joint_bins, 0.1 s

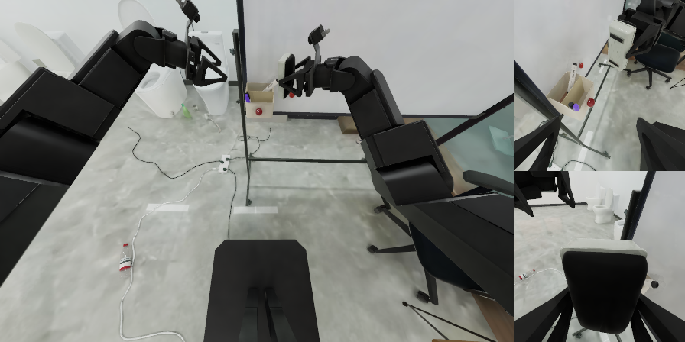R joints -46 19 23 -71 -49 46 43, 695 -67 1093, 45 85 -28, 89 -46 4, 54. L joints 62 -34 -45 64 73 -53 -49, 683 132 1122, 28 -84 -46, -95 -31 -1, 85. Torso joints 40. Base. Camera 218 26 1337, 50 0 -87, 0 -100 0

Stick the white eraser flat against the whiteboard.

132 126 124 119 135 111 131 125 124 125 132 128 124 128 135 216 128 128 128 128
